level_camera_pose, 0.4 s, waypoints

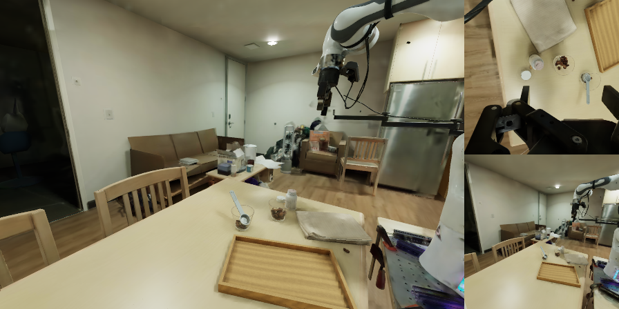R 366 4 760, -15 98 -16, -58 -22 -78, 88. Camera 437, 0 23 97, 100 -1 0
R591501440485598484442478422088

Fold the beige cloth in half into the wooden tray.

R593511439487598484447480418081
